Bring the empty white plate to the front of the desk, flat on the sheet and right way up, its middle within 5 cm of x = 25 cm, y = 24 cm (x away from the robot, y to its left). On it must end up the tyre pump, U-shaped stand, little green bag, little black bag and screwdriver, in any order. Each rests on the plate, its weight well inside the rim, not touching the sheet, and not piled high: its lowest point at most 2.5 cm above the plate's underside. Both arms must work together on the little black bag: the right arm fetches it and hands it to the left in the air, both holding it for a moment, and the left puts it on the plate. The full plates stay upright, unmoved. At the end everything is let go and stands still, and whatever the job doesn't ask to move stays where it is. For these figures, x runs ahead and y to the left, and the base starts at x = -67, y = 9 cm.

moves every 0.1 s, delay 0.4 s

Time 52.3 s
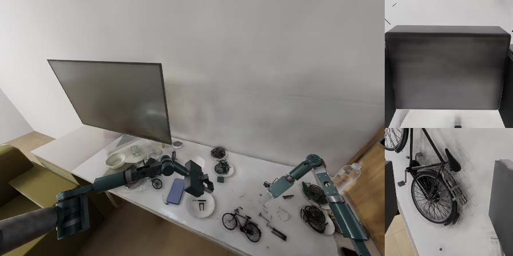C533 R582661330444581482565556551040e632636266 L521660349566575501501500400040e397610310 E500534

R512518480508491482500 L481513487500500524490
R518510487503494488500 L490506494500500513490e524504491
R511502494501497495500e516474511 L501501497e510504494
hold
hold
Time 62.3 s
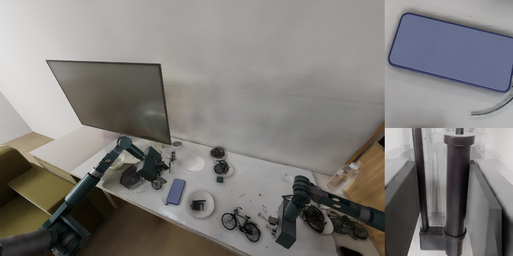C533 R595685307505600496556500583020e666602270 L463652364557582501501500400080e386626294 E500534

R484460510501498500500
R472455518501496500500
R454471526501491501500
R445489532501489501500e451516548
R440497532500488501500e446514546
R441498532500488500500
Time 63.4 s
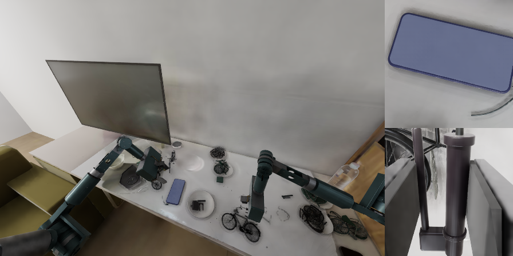C533 R564667325506600497537500593020e638608297 L463652364557582501501500400080e386626294 E500534

R441498530500489501500
R443505529500488500500
R445512528500488500500e437491505
R458516520500491500500e450495500
R468517512500493500500
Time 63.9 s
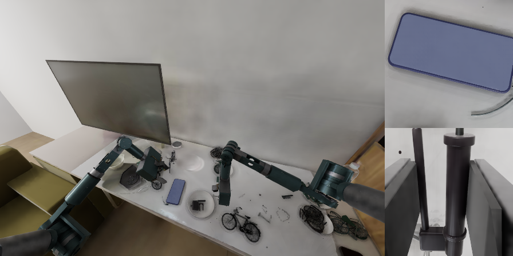C533 R534667341506600498517501599020e608607310 L463652364557582501501500400080e386626294 E500534

R484509505500496500500
R495502501
hold
hold
hold
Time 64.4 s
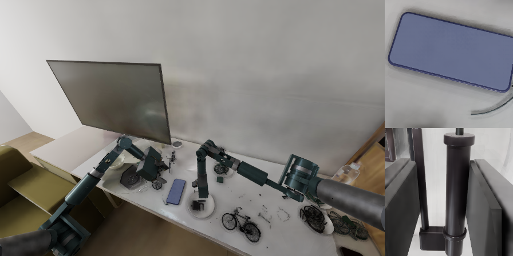C533 R512674352506600500500500600020e584603312 L463652364557582501501500400080e386626294 E500534

R500508499
R501517499
R501519499
R501519499
R500512499499500500514
R500505499499500500511
hold
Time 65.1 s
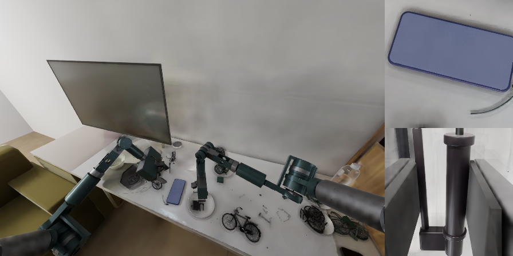C533 R512678353506600500500500600020e582604311 L463652364557582501501500400080e386626294 E500534

hold
hold
hold
R500485500
R500470501
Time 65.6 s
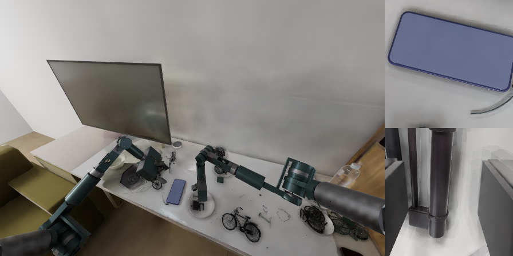C533 R512683352506600500500500600030e582605310 L463652364557582501501500400080e386626294 E500534

R507464509501508501530
R513463515501515501530
R520477520501526501511
R521489523501535501500
R525496525501537501500
R527499526501537501500
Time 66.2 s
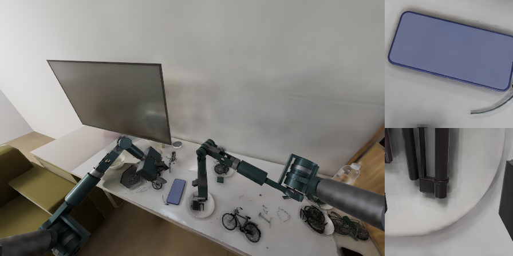C533 R514672354506600499507501600055e584603312 L463652364557582501501500400080e386626294 E500534

R528501527501537501500
R527501526501537501500
R526505525501538501500e503505498
R525508525501538501500e501506497
R522514522500537501500
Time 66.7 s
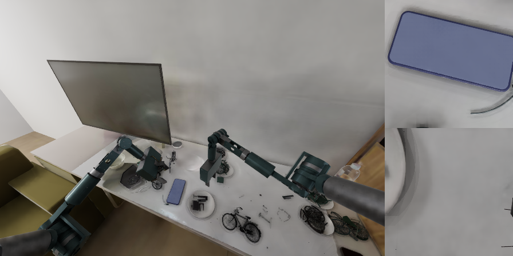C533 R526666366503600498565499576060e589601314 L463652364557582501501500400080e386626294 E500534

R521517521501536501500
R517516516501529501500
R513514512500522501500
R507508506500512500500
R501502501
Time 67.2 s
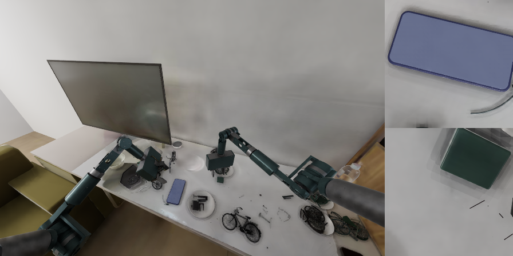C533 R539671380501600499599500515060e591603314 L463652364557582501501500400080e386626294 E500534

hold
hold
hold
hold
R497508491500504501500
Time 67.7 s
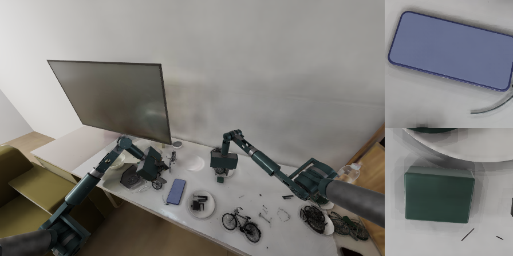C533 R544676384501600500599499488060e591604313 L463652364557582501501500400080e386626294 E500534

R495516482500508501500
R497523486500505500500
R499525495
R500515498499500500460
R500505498499499500460
R500501500500499500460
R500500500500500500461
R500500500500500500461
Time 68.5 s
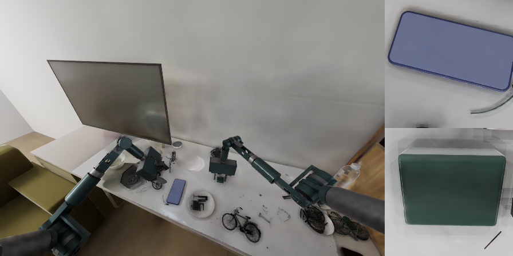C533 R542684380499600500598501480050e592609310 L463652364557582501501500400080e386626294 E500534

hold
R499484499
R498468497
R493459490501494500490
R489457482501488500490
R486472478501474500490
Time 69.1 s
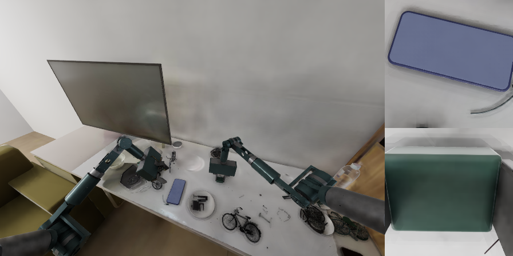C533 R543685379499600499598500481040e592609310 L463652364557582501501500400080e386626294 E500534

R485488476500463500490
R484496471500461499490
R482499469501461500490
R481500468500461500490e501508494
R482501467500461499490e498507495
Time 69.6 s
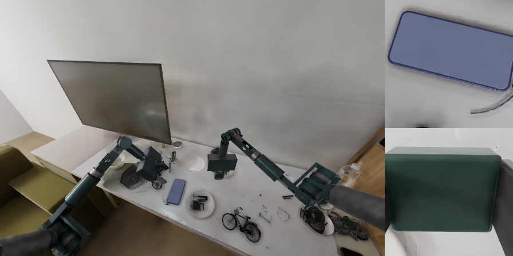C533 R537667371499600500599501510040e596609310 L463652364557582501501500400080e386626294 E500534

R481503468500461500490
R482506469500461500490
R483511471500461500490
R484515472500461500490
R488515478500469499490
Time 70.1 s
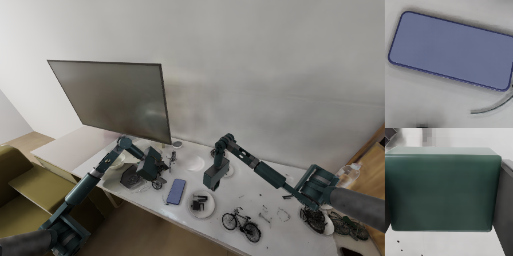C533 R528667354500600499567500574040e598611309 L463652364557582501501500400080e386626294 E500534

R491513483500476499490
R495507491500487500490
R499502498
hold
hold
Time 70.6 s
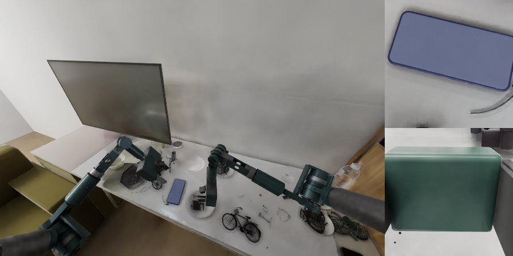C533 R520673341500600499507501600040e598612308 L463652364557582501501500400080e386626294 E500534

hold
R500508500
R500515500
R500517499
R500517499
R500510499500500500514
R500504499500500500511
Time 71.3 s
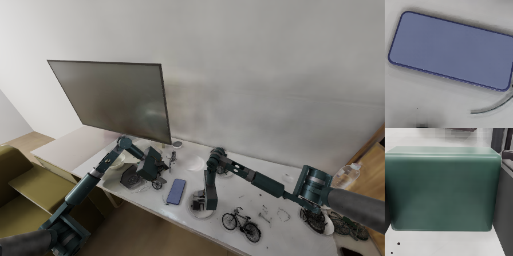C533 R519676339500600500499500600040e597613307 L463652364557582501501500400080e386626294 E500534

R500501500500500500508
hold
hold
hold
R500487500
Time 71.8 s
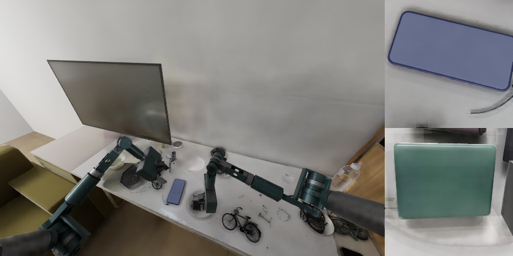C533 R519681339500600500500500600051e597614306 L463652364557582501501500400080e386626294 E500534

R501473500
R512462505500500500530
R522454510501500501530
R538462516501501500511
R548473520
R553481522
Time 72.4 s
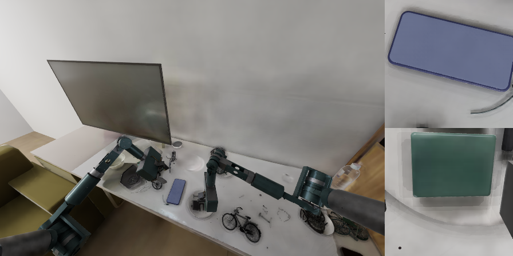C533 R520675338501600499499501600059e599612307 L463652364557582501501500400080e386626294 E500534

R554483522
R544486517e530495495
R535489513e522497495
R517494506
R505498503
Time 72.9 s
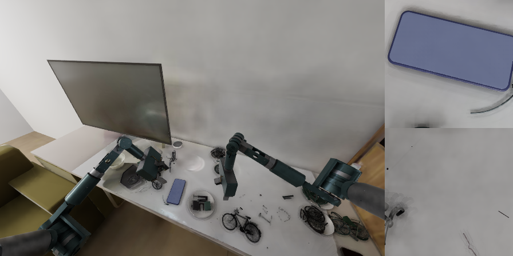C533 R541659347500600499500501600079e614606310 L463652364557582501501500400080e386626294 E500534

hold
hold
hold
hold
hold
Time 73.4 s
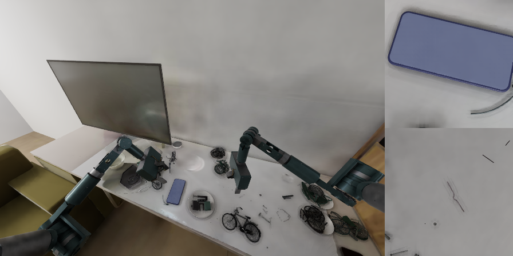C533 R554655351501600499500501600079e623604309 L463652364557582501501500400080e386626294 E500534

hold
hold
hold
hold
hold
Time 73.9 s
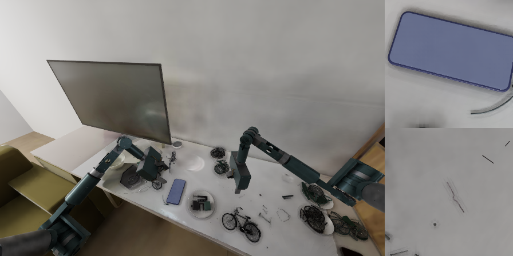C533 R553655351501600499500501600079e623604309 L463652364557582501501500400080e386626294 E500534

hold
hold
hold
hold
hold
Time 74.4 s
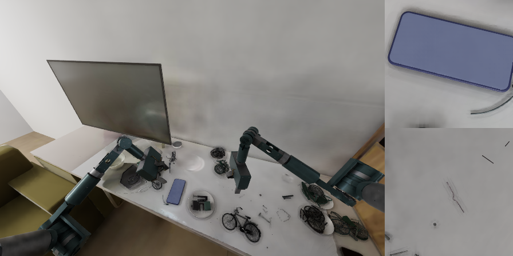C533 R553655351501600499500501600079e623604309 L463652364557582501501500400080e386626294 E500534

done
